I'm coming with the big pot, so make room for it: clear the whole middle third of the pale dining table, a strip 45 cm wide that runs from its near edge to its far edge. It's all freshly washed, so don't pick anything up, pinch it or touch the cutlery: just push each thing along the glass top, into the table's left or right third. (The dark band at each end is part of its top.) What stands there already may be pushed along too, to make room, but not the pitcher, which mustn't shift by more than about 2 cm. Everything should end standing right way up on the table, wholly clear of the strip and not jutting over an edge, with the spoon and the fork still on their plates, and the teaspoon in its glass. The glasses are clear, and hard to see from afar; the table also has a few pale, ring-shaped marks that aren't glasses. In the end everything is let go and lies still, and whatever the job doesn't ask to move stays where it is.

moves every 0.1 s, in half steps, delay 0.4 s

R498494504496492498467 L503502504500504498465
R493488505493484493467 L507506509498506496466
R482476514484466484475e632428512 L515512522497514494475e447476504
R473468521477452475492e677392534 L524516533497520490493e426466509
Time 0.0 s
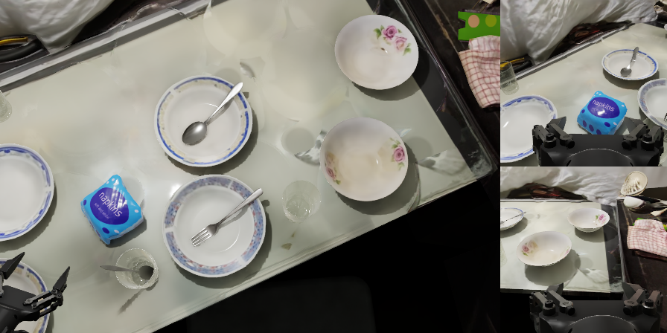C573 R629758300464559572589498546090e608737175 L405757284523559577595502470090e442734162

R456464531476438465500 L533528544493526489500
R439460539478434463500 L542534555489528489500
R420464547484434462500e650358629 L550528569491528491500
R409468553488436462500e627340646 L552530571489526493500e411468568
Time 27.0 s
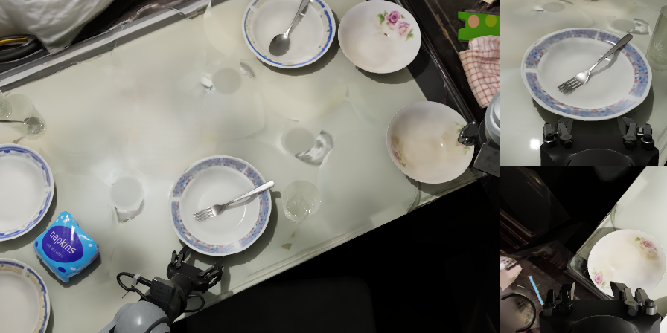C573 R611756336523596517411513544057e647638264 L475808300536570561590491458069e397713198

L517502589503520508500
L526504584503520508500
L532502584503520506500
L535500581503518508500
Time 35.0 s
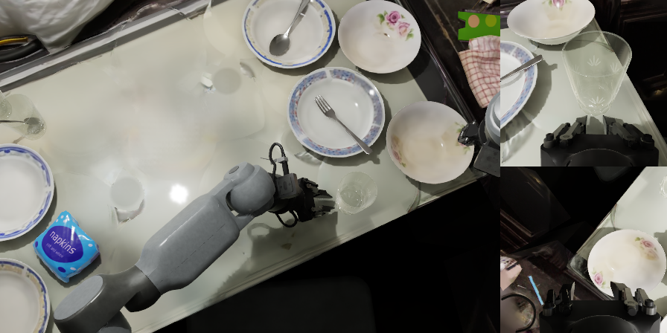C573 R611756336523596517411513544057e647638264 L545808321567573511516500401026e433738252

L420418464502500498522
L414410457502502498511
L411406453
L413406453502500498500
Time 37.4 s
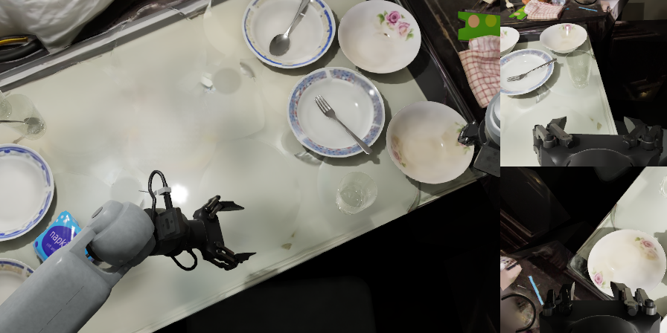C573 R611756336523596517411513544057e647638264 L498760297568571517525499403088e390702219

hold
hold
hold
hold
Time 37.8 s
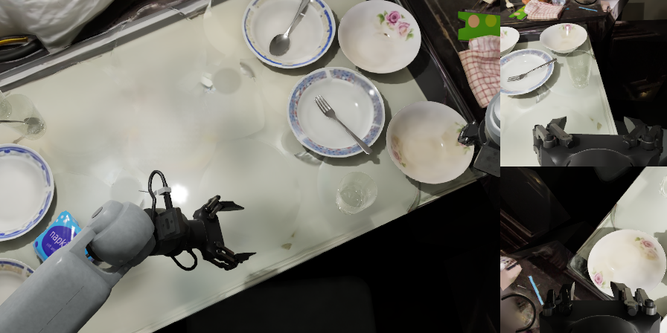C573 R611756336523596517411513544057e647638264 L498760297568571517525499403088e390702219

done
